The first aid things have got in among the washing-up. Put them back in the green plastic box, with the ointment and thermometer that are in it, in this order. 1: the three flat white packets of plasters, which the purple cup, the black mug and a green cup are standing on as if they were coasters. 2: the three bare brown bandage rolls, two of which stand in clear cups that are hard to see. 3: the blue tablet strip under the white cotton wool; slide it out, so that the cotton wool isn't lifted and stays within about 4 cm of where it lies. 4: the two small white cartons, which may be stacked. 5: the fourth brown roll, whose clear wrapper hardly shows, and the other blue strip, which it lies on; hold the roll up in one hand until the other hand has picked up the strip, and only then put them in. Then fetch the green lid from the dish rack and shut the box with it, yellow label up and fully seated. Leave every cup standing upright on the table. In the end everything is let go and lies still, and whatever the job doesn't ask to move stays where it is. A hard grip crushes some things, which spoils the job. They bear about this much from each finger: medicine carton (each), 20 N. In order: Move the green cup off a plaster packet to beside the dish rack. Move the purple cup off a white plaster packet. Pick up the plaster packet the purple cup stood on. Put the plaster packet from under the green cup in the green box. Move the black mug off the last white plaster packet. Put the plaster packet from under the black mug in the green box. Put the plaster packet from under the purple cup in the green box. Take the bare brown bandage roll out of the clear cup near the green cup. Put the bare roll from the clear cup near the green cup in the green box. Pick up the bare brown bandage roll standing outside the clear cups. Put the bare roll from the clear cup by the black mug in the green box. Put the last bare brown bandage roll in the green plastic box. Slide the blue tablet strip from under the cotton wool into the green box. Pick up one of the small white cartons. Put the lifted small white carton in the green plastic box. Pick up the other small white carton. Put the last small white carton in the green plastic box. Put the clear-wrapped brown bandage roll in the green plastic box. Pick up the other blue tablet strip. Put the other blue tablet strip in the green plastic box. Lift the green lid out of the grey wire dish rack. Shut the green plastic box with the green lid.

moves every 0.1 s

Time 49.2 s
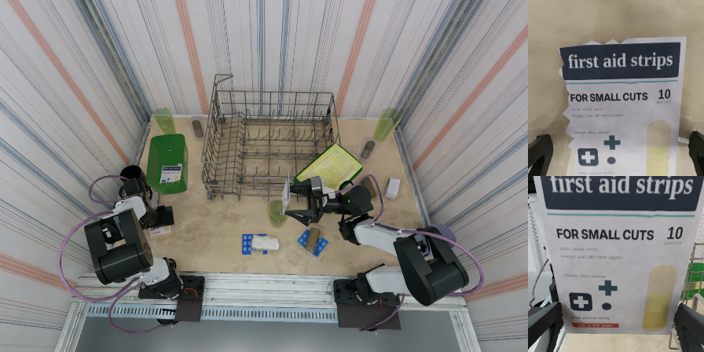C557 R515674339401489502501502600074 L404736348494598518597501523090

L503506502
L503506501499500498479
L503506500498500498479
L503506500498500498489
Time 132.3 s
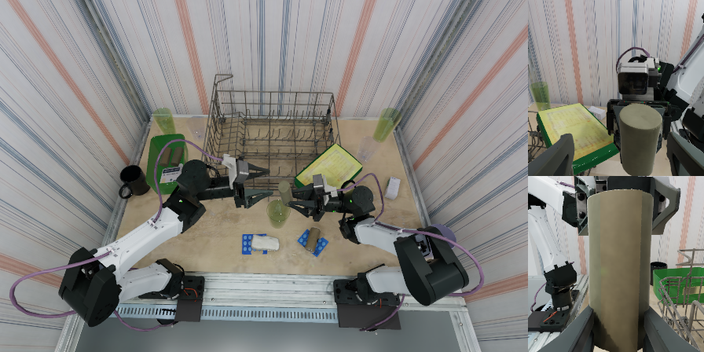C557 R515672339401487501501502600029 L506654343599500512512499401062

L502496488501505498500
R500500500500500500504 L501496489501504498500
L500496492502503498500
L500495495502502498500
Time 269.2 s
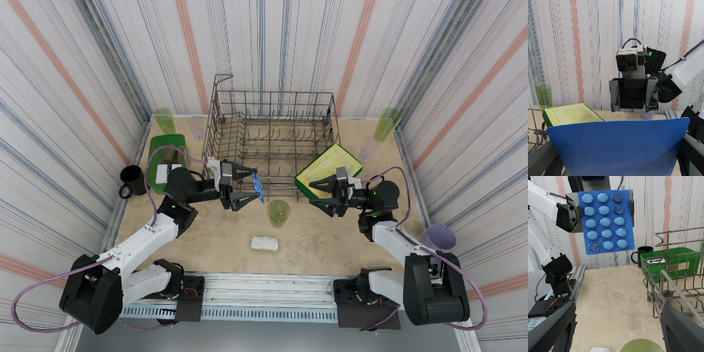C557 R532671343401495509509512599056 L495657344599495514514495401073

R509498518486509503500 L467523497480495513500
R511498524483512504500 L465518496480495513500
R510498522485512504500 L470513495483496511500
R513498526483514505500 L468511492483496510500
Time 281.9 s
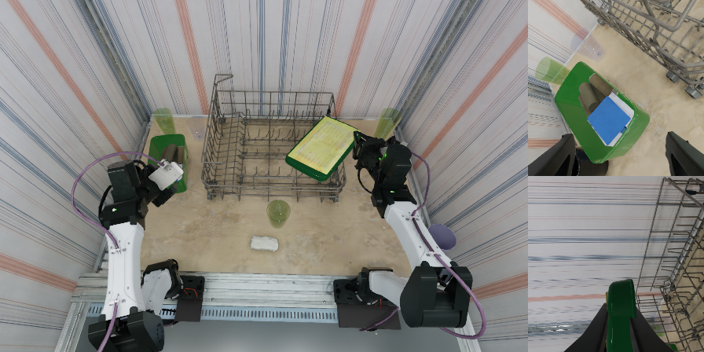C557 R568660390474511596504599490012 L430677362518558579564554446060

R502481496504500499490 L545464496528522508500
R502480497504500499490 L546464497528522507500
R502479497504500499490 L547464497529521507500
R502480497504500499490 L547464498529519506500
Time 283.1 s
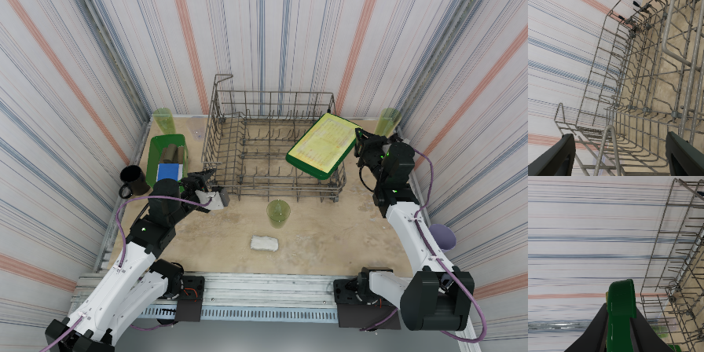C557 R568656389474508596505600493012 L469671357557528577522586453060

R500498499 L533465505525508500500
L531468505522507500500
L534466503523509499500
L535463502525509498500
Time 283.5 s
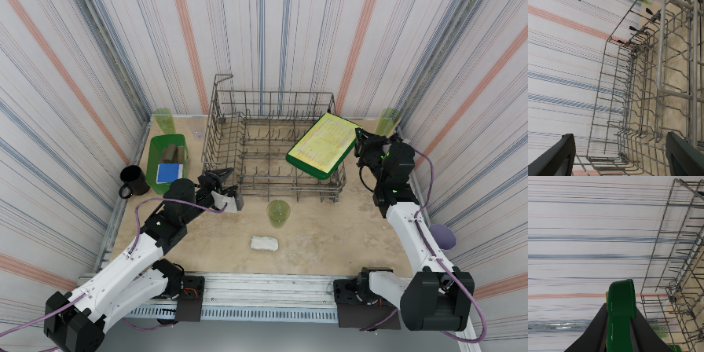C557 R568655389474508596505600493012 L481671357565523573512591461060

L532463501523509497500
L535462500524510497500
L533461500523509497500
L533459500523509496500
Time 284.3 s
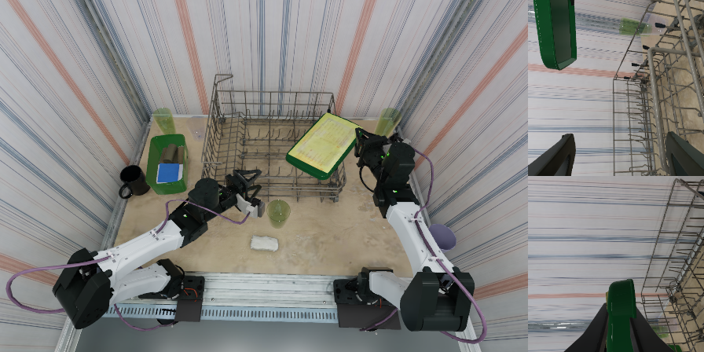C557 R568655389474508596505600493012 L499673357576516563498598478060

L517453498516506492500
L515452498516505491500
L514454497515506491500
L513456497513506491500
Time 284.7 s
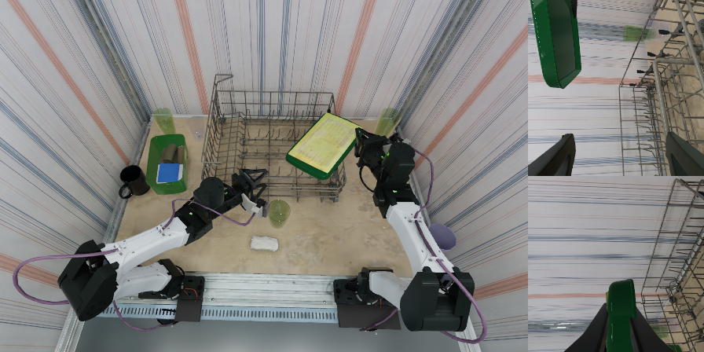C557 R568655389474508596505600493012 L503673357578514561496599483060

L512456497513506491500
L513455496513506491500
L511456495512505491500
L508457495511504491500
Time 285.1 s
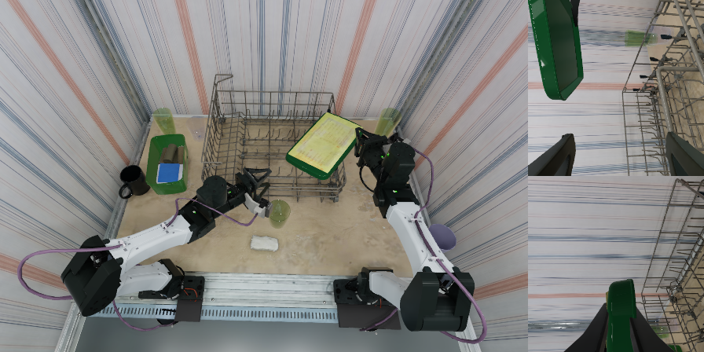C557 R568655389474507596505600494012 L505672357580512559495599487060

L505458496510504491500
L504459497509503490500
L504459497509503490500
L503460497509503490500
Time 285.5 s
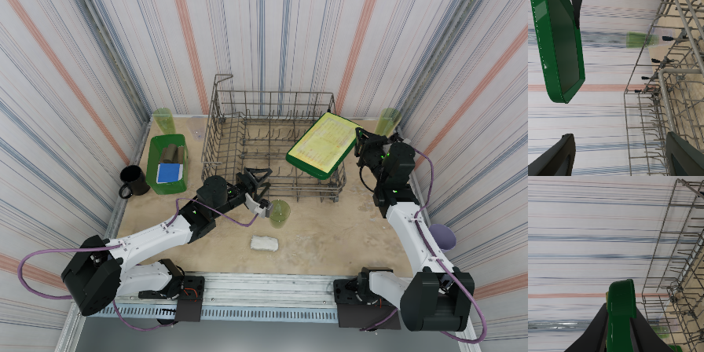C557 R568655389474507596505600494012 L506671357580512559495599487060

L503460497509503491500
L503460497509503491500
L503461497508503491500
L503461497508502491500
L503461497508502491500
L502461497508502491500
L503461497508502491500
L502461497508502491500
L502462498508502491500
L502462497508502491500
L502462497508502491500
L502462497508502491500
L502462497508502491500
L502462497508502491500
L502465497508502491500
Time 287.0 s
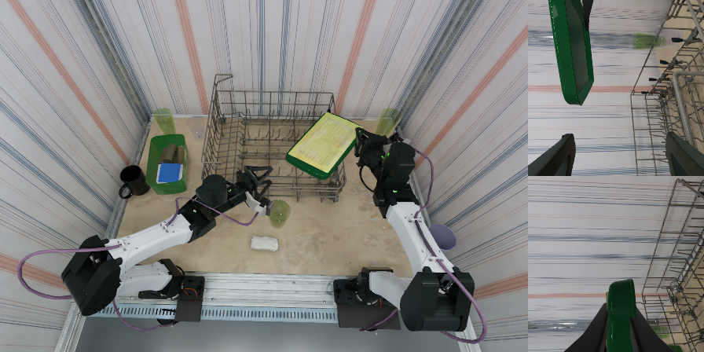C557 R568655389474507596505600494012 L506667357581507558498600491060

L501473497506502493500
L500483497503502495500
L499488497502501497500
L499490497501501497500
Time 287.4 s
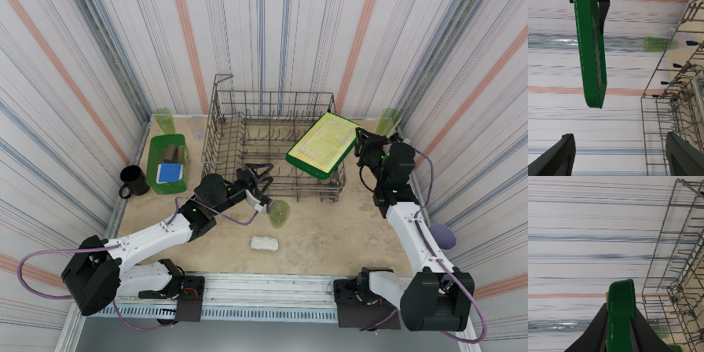C557 R568655389474507596505600494012 L507664357582503558500600494060

L498490498
L498490498
L498490498
L498490498
L498490498
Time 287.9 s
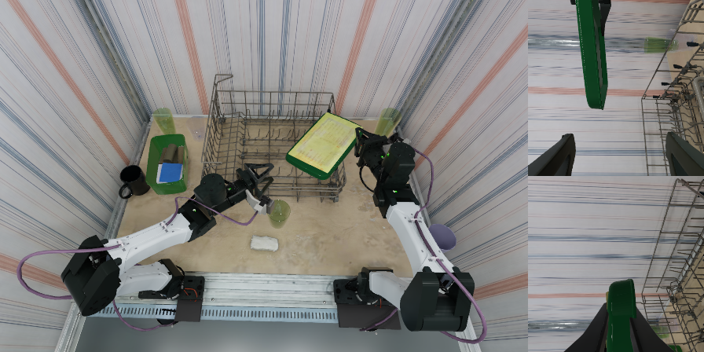C557 R568655389474507596505600494012 L507664357582503557501600494060

L498491498
L498494499
L499498500
hold
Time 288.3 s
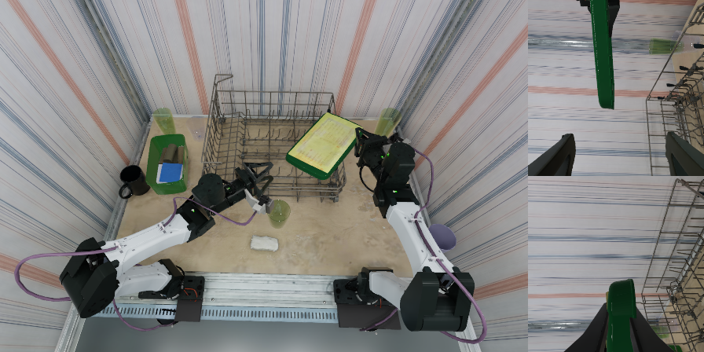C557 R569655389474507596505600494012 L507661356582501557503600495060

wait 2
L508496505500499498500
L516491510500498497500
L522490516500497496500
L524496518498496497500
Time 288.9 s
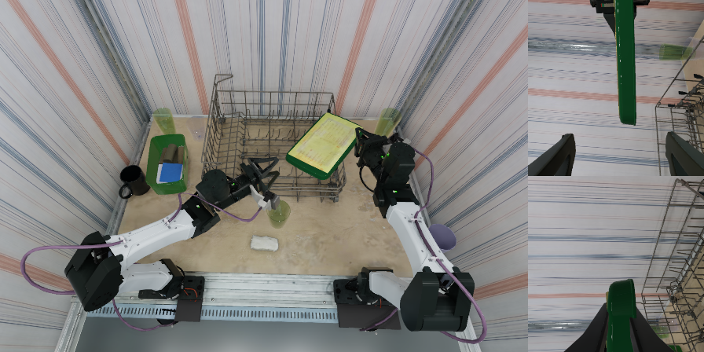C557 R569655389474507596505600494012 L512656357583496555507600496060

L515504516497495499500
L512507516498495500500
L510508516498495501500
L512509516498495501500
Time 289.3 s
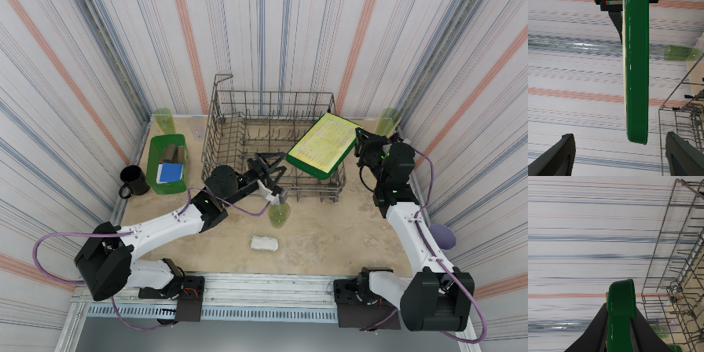C557 R569655389474507596505600494012 L516655360582495556509600496060

L509510513498496502500
L507510511498496502500
L507510512498496502500
L508511513498496502500
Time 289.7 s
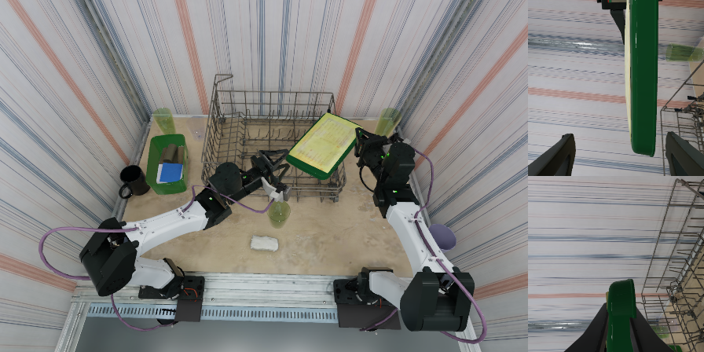C557 R569655389474507596505600494012 L518654362582494557509599496060

L509513513498497502500
L509513512498497502500
L507512510498497502500
L505511508498497502500
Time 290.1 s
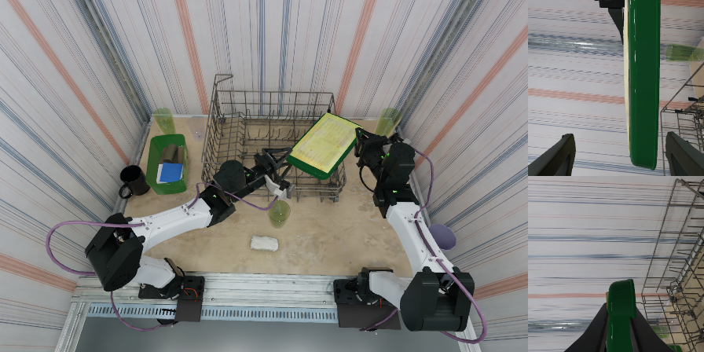C557 R569655389474507596505600494012 L520655364582495557509599496060

L503511507498497502500
L503512507498497502500
L503513507498497502500
L503513507498497502460
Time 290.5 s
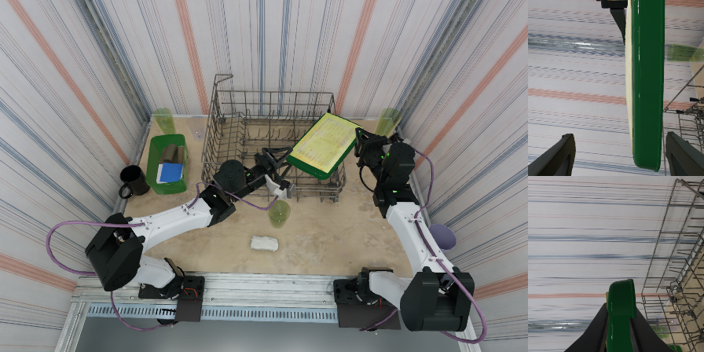C557 R569655389474507596505600494012 L520654364582494557510599496051

L503513507497497503460
L503514507497497503460
R500503501 L502511506498497502479
R500504501499500497490 L501509507499496501487
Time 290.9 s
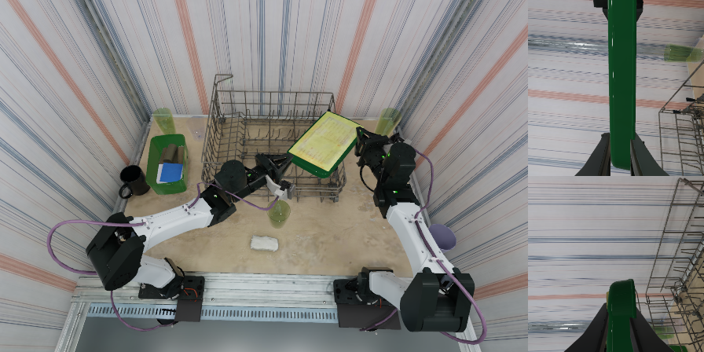C557 R569654389474506597502600495012 L521655364582496557508600495013

R500504501499500497490 L501509507498496501487
R500504501499500497490 L501509507498496501488
R499504501499500497490 L501509507499496501490
R499504501499500497490 L501509507499497501490
R499504501499500497490 L501509507498497501490
R499504501499499497490 L501509507498496501490
R499504501499499497490 L501509506499497501490
R499504501499499497490 L501509507499497501490
R500504501 L501509507498496501490
R500504501499500497490 L501509507499496501490
R500504501 L501509507499497501490
R500504501 L501509507499497501490
R500504501 L501509507499497501490
R500504501 L501509507499496501490
R500503501 L501509507499497501490
R499503501 L501508506499497502490
R499503501 L500507506499496502490
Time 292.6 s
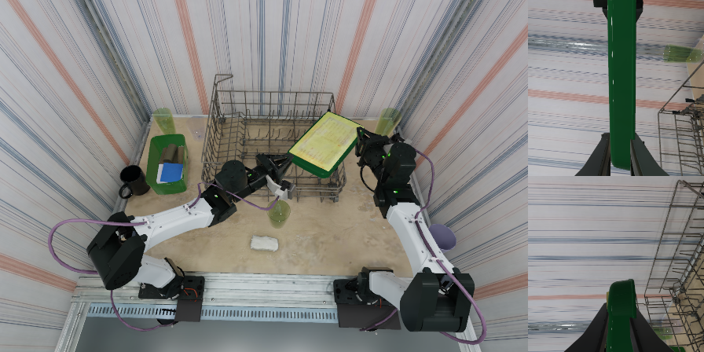C557 R569654389475506597503600494012 L521656364582496557509599495013

R499503501 L500507506499496502490
R498503501 L500507506499496502490
R499503501 L500507506499496502490
R499503501 L500507506499496502490
R498502501 L500507506499497502490
R498502501 L499506506499497502490
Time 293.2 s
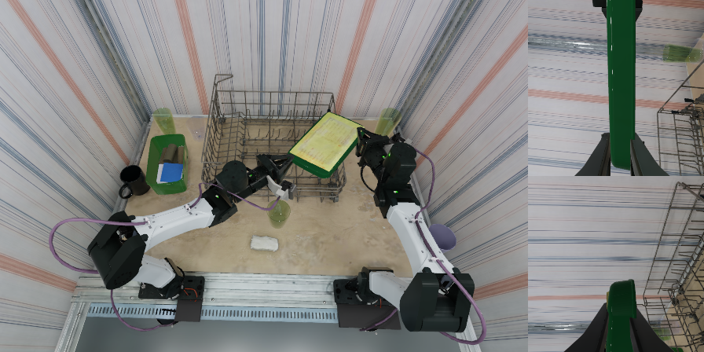C557 R570655389475507597504600494012 L521656364582496557509599495013

R498502501 L498506506499497502490
R498502501 L498505505500497501490
R498502501 L498505505500497502490
R498502501 L498505505500497502490
R498502501499500500534 L498505505500497502490
R498502501499500500534 L498505505500497502490
R498502501499499501525 L498505505
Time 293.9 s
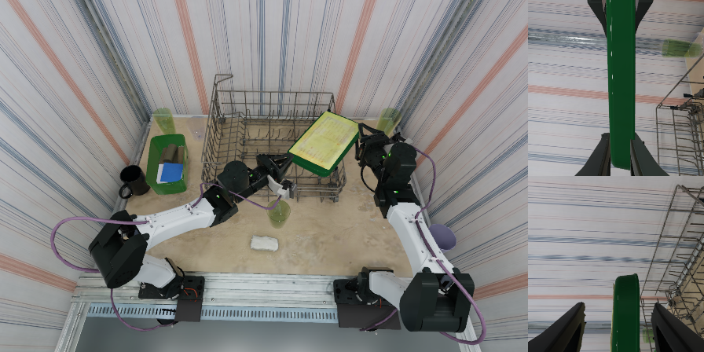C557 R570655389475507597507600495045 L521657365580497560508600494013

R497501501498499502500 L499502501
R497501501498499503500
R497501501498500504500 L501500498
R508499496498500504500 L501500497
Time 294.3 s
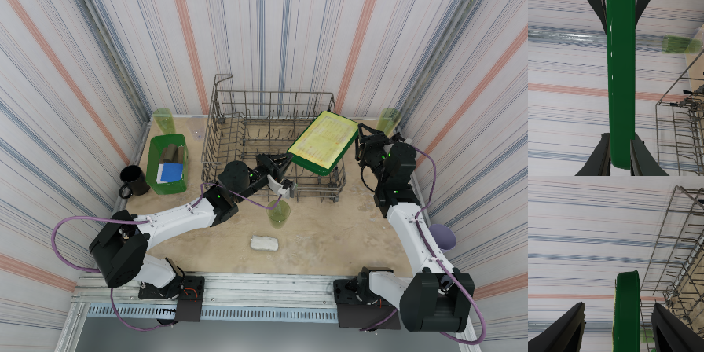C557 R570655389475507597509599495045 L521657366579497561508600495013

R518498491498500504500 L501500497
R529497485499501504500 L501500497
R534495479500501505500 L501500497
R526497479499499505500 L501500497
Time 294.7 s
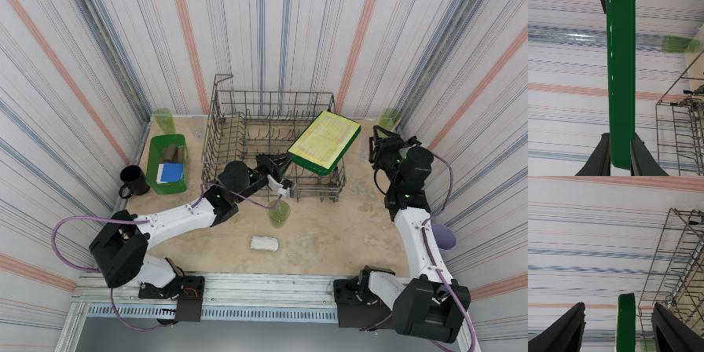C557 R581653385481506598508600495045 L521657366579497561508600495013

R524501480498502505500 L494499497
R525502480497505505500 L487498498500501500490
R525504481497507505500 L484498496
R516503487497504505500 L470494496501499500490
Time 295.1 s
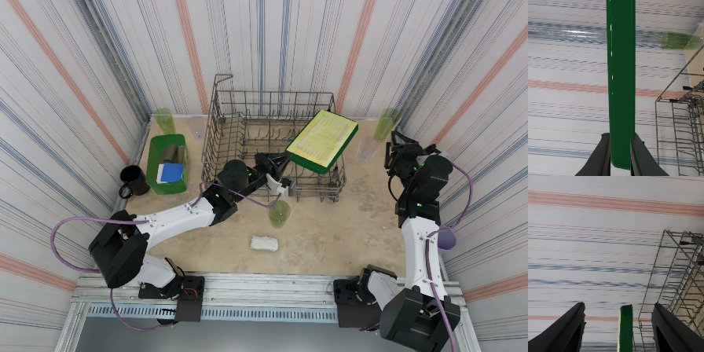C557 R591652379489505599508600495045 L519657367578497563507600495013

R504505494497500505500 L459493493501499500490
R497507498497498505500 L455494491501499500490
R496506499498498505500 L455496490501500501490
R497505499498499505500 L457500490500500502490
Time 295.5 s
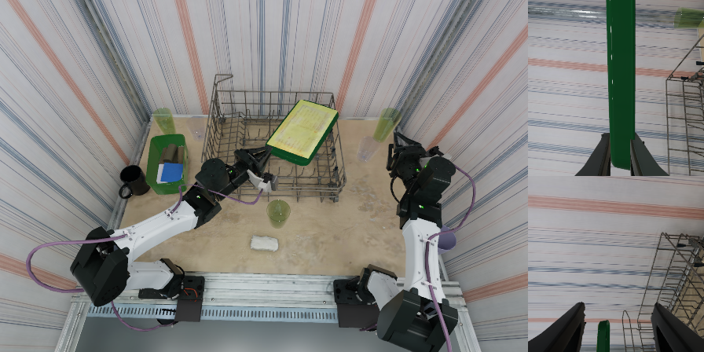C557 R592652378490506599508600494045 L504652369573494568510599498013

R497504499498499505500 L457504490499501503490
R497503499499499505500 L471507489498503503490
R497503499499499505500 L472507488498503502490
R497503499499499505500 L470508488498503503490
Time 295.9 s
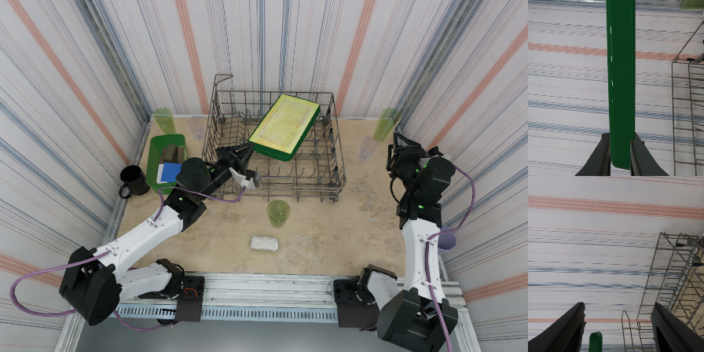C557 R592653378490507599508600494045 L492649370569493572510600500013

R497502499499499505500 L461508490498501503490
R497502499499499505500 L471507489498502502490
R497501499499499505500 L474507488498503502490
R497501499499499505500 L473510488497504502490
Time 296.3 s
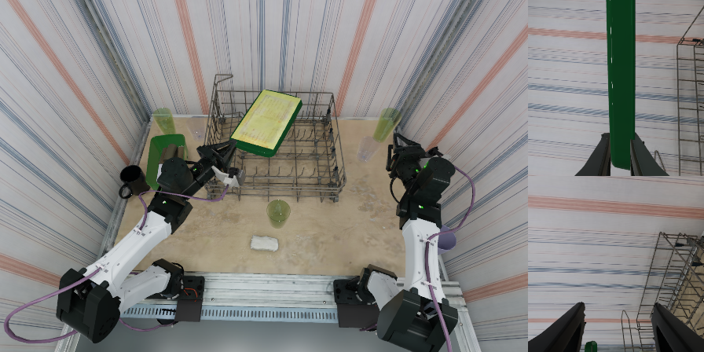C557 R592653378490507599508600494045 L480647370566492575510600502013

R497501499499499505500 L463511490496502502490
R497501499499499505500 L474510489497503501490
R497501499499499505500 L477510487496504501490
R498501499499499504500 L476512488496505501490
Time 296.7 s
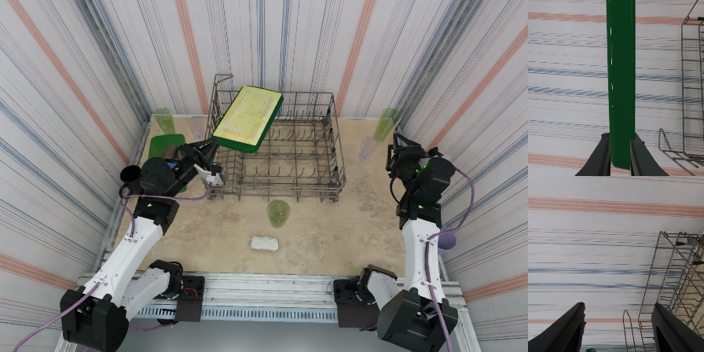C557 R592653378489507599505600493045 L468645371562491578508600504013

L466512490495503501490
L476512490496503500490
L480513488495505499490
L477513488495505499490
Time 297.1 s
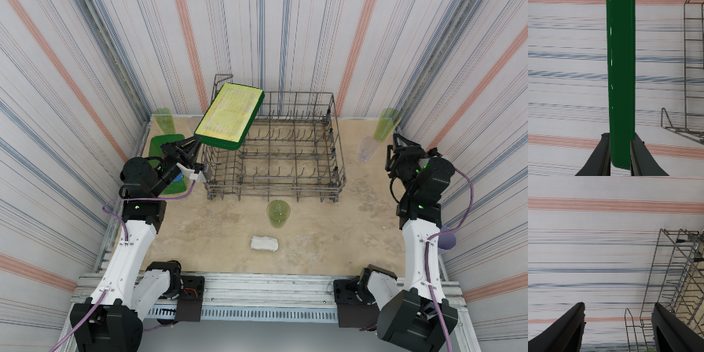C557 R592653378489507599504600493045 L456644372558492581507600505013

L467513489496502499490
L478513490496503498490
L482514489497504498490
L479512490498504498490
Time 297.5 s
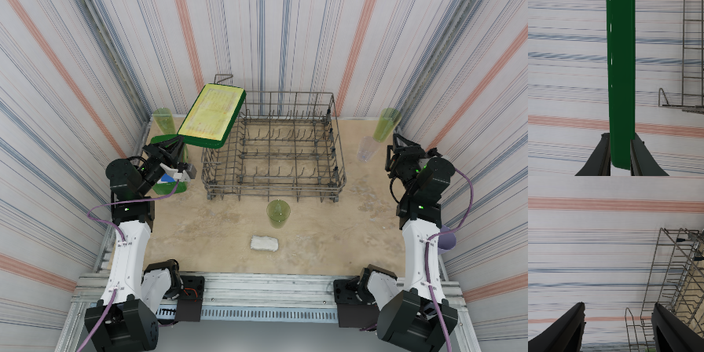C557 R592653378488507599503600493045 L444645372553492584507600504013

L468512492499501499490
L478512493498502499490
L481517495497503499490
L479520496496503500490
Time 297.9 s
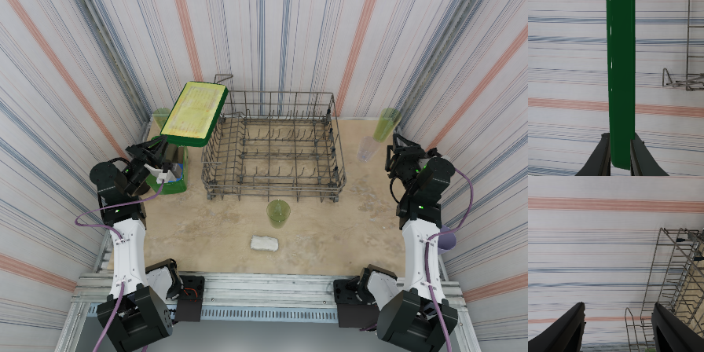C557 R592653378488507599503600493045 L433645373548491587506600507013

L468524498496500501490
L477522497496500500490
L482525497496500502490
L482529497496500504490
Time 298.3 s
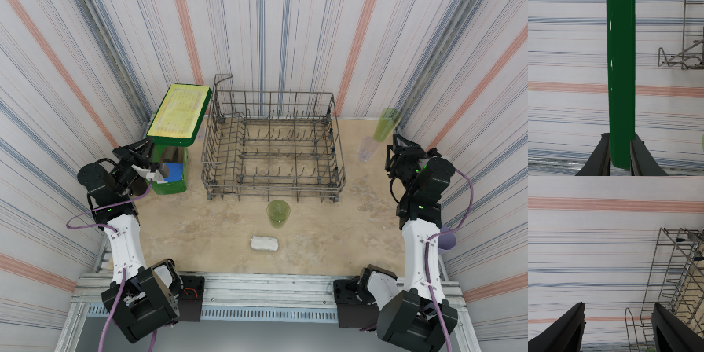C557 R592653378488507599503600493045 L423648374543493590504600506013

L472536500495497505490
L479533500495498503490
L485537500495498503490
L488540500496497505490
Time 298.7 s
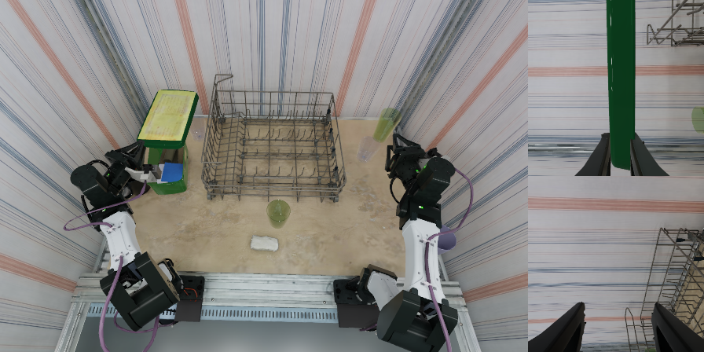C557 R592653378488507599503600493045 L414655376536497593499600503013

L483548502495495506490
L487541501496496504490
L486540502496494504490
L485540502497492506490
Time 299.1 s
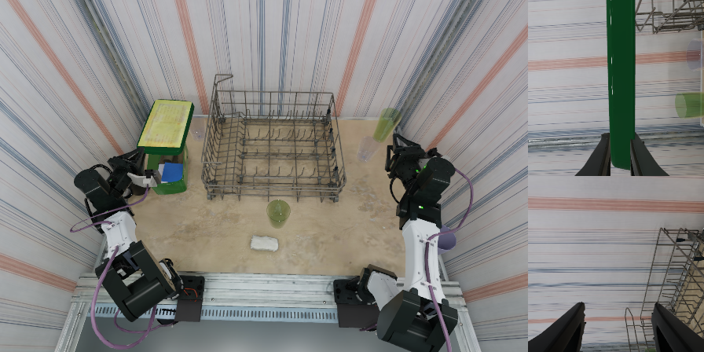C557 R592653378488507599503600493045 L410665378531502595494600500013

L481547504497491506490
L485539502497493504490
L486539501497492505490
L487538499499492507490
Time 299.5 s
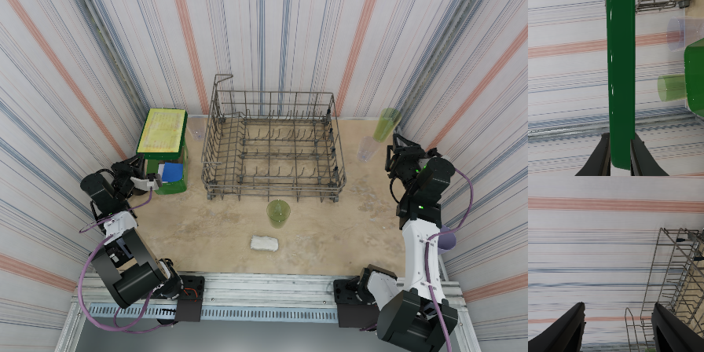C557 R592653378488507599503600493045 L404676381523506597489599496013

L488541499498492507490
L491543499498494504490
L495534497500497503490
L499528496
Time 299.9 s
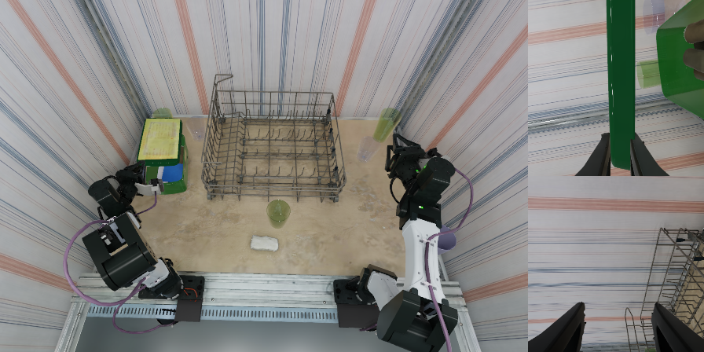C557 R592653378488507599503600493045 L400689382516510598487599492013

L502520495
L503516494
L504514494
L505516493
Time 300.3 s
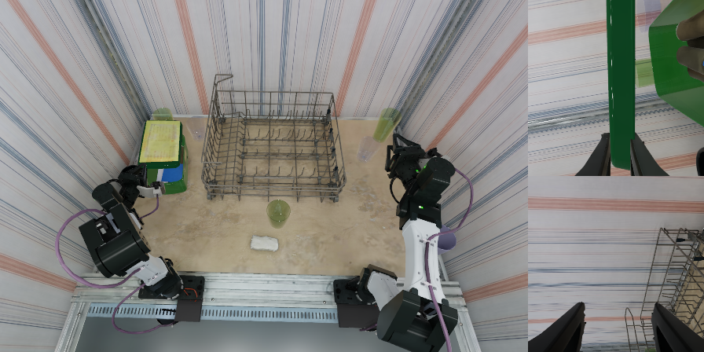C557 R592653378488507599503600493045 L400693383515508598485599494013

L505516492
L505513492
L505513492
L505515492
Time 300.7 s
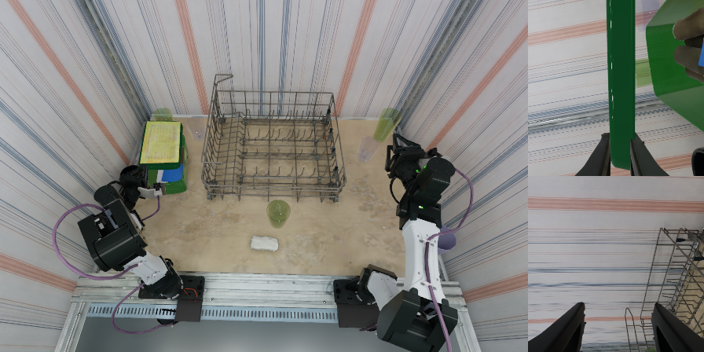C557 R592653378488507599503600493045 L400695383515507599484599495013

L506518492
L506516492
L506511491
L506508492
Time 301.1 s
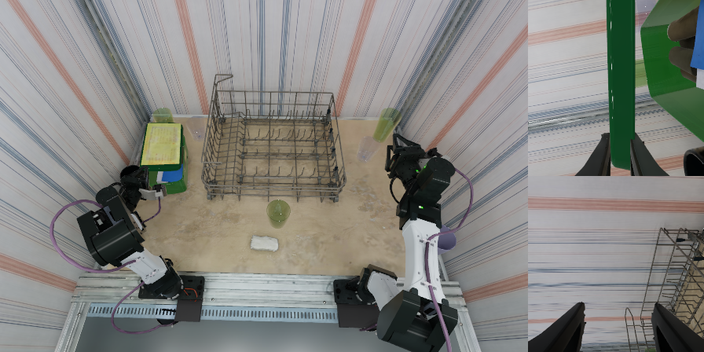C557 R592653378488507599503600493045 L400697383515507599484599495013

L506508492
L506509491
L506510491498501498490
L506510491498501498490
L506510492498501498490
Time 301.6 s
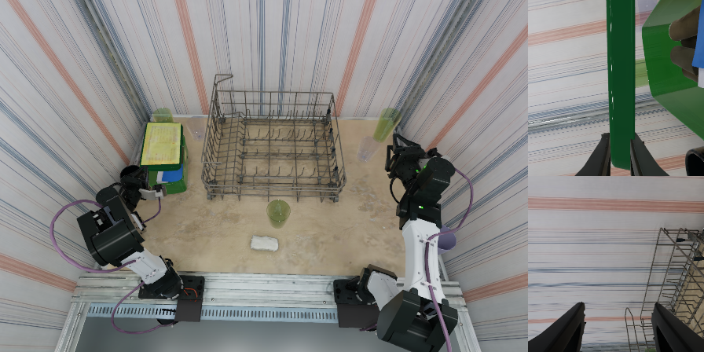C557 R592653378488507599503600493045 L400696383515507599483599496013

L506510492498502498490
L505510492497502498490
L506510492497502498490
L506510492497502498490
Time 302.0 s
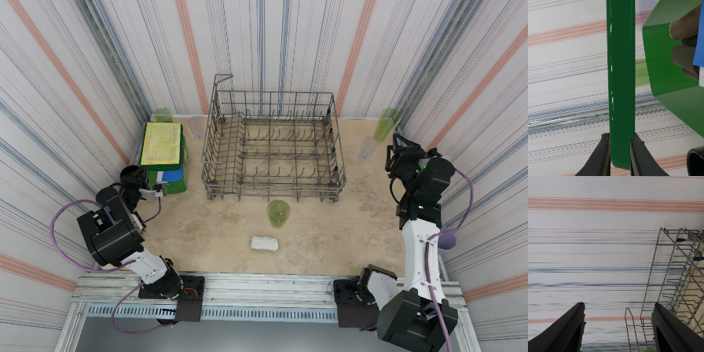C557 R592653378488507599503600493045 L400696383515507599483598496013

L506510492497502497490
L506510492497502497490
L506510492497502497490
L506510492497502497490
L506510492497502497490
L506511492497502497490
L505510493497501497490
L505507495498502498490
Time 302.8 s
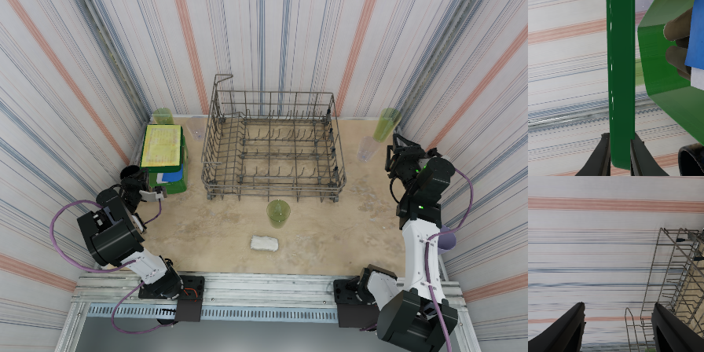C557 R592653378488507599503600493045 L400698382515508599484599495013

L505504496
L505504496
L505504496
L505504496
L505504496
L505504496
L505504497
L504502498
